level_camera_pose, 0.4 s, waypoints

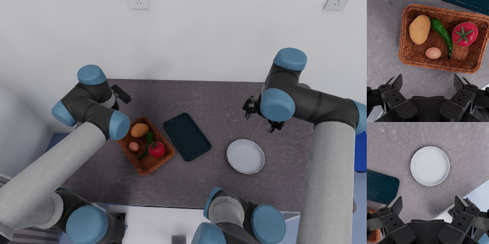R 269 644 409, 0 100 -5, 76 -3 -65, 85. L -290 731 464, 1 100 -1, 73 -1 -69, 85. Camera 967, -1 84 55, 100 2 0
R567661352500600495576497435085 L428683366501600499573499431085

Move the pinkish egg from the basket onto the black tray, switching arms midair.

L434719365500600500568500426085
